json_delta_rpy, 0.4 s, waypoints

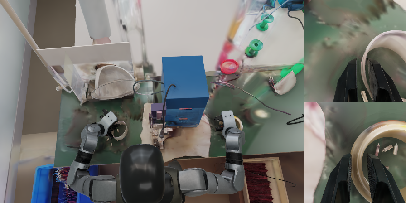R 227 -354 32, 49 0 -87, 6 -100 4, 17. L 283 133 29, 36 -54 -76, -82 -57 1, 11. Camera 5 -26 1050, 34 -1 -94, -9 -100 -2

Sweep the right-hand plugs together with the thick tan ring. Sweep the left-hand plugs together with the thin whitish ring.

{"right": {"position": {"x": 0.2, "y": 0.1, "z": 0.1}, "grip": 0.00}, "left": {"position": {"x": -5.6, "y": 1.7, "z": 8.4}, "rotation": {"roll": -3.7, "pitch": 3.4, "yaw": -0.2}, "grip": 0.00}}
